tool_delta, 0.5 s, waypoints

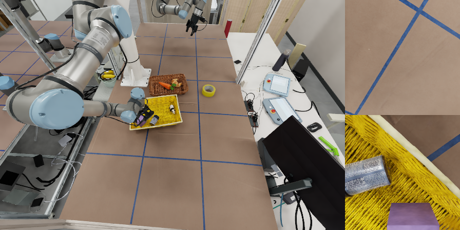R -240 905 605, -15 98 12, -64 0 -77, 88. L 160 739 1501, -35 92 -18, 46 0 -89, 87. Camera 999, 0 82 57, 100 0 0

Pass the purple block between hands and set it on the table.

R510499542500500500496 L500500500500500500500
